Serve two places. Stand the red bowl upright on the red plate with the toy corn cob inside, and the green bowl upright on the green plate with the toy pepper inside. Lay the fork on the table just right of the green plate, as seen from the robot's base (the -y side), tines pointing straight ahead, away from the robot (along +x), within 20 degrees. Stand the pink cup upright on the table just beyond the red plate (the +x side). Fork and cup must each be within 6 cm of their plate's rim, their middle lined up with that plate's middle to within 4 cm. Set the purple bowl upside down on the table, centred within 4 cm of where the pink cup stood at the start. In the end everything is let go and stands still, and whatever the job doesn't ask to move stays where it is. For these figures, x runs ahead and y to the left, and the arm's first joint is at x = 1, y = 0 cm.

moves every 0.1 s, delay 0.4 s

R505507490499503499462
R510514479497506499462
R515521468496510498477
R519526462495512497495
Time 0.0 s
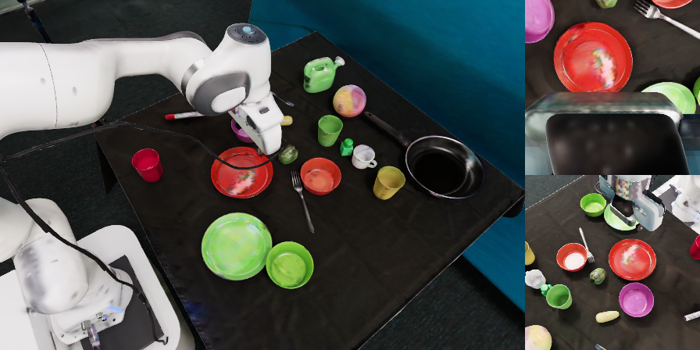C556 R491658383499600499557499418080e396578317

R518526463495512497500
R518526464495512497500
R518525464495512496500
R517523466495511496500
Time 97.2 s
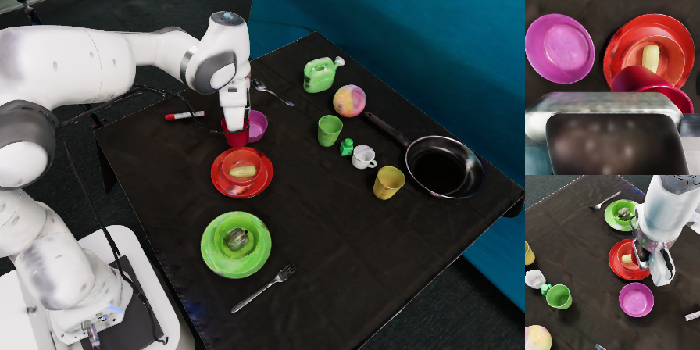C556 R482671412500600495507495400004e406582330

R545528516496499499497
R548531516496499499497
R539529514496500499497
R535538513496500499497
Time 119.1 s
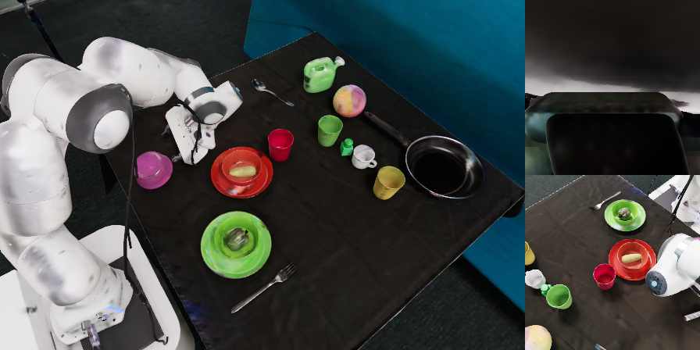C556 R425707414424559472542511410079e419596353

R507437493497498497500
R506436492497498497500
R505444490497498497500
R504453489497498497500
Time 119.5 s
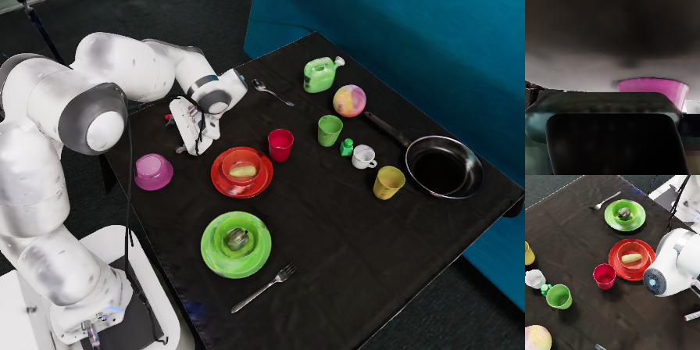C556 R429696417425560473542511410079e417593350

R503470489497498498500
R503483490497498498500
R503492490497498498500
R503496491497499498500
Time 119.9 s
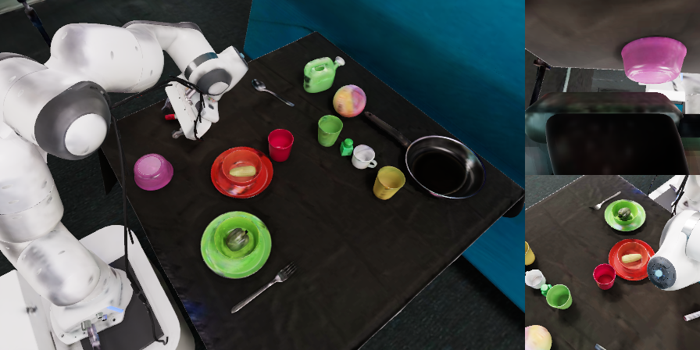C556 R430681417425560472542511410079e414590345

R503496491497499498500
R503496491497498498500
R503496491497498498500
R502496491497498498500
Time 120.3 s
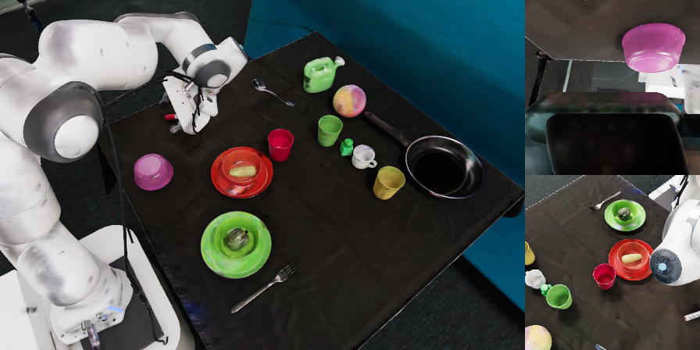C556 R430676417426561473542511410079e413588343

R502496491497498498500
R502496491497498498500
R502496491497498498500
R502496491497498498500
R502496492497499498500
R501495495
R500496497
R499496498
R499497499
R499498499
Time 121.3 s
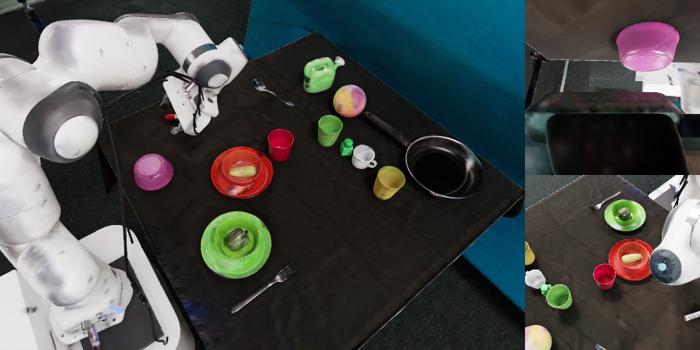C556 R431676415426561470543509410079e413588343

R499498499
R499498499
R499498499
R499498499
R499498499
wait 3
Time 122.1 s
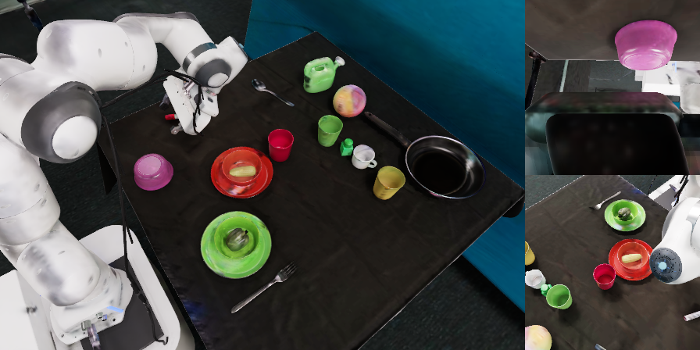C556 R431675415427561470543508410079e412588343

hold
hold
hold
hold
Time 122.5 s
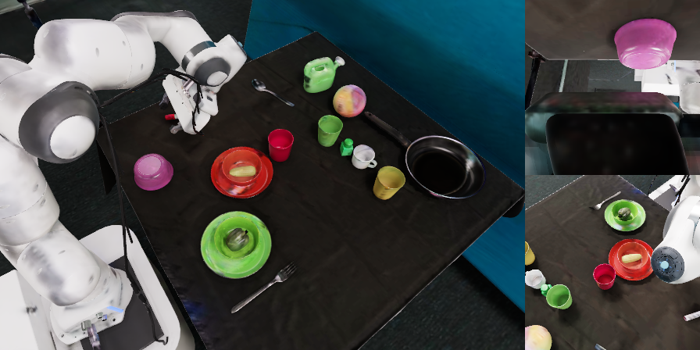C556 R431675415427562470544508410079e412588343

hold
hold
hold
hold
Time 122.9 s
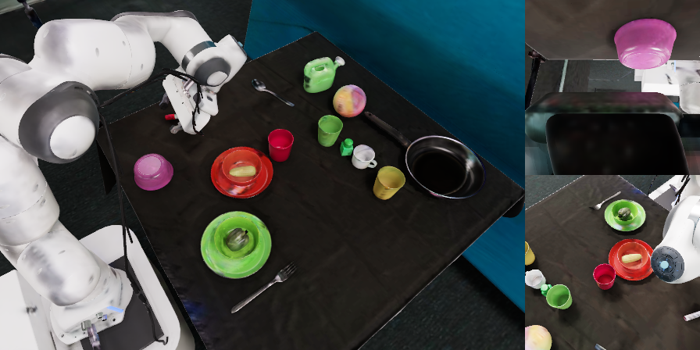C556 R431675415427562470544508410079e412588343

hold
hold
hold
hold
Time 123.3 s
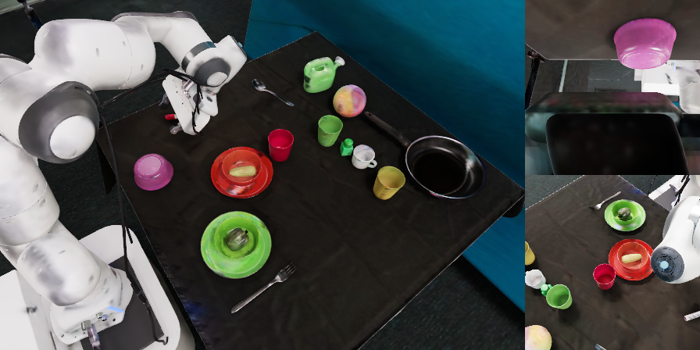C556 R431675414427561470544507410079e412588343

done
